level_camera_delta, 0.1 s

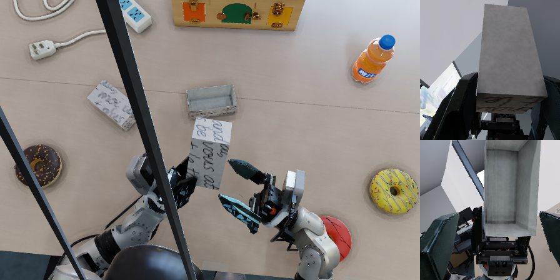R 32 674 135, -80 -40 45, 22 50 84, 73. L -23 679 157, 56 -76 32, -20 -50 -84, 52. Camera 917, 0 96 29, 100 0 0

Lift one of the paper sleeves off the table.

R500499502501499500501 L497499495499501497496
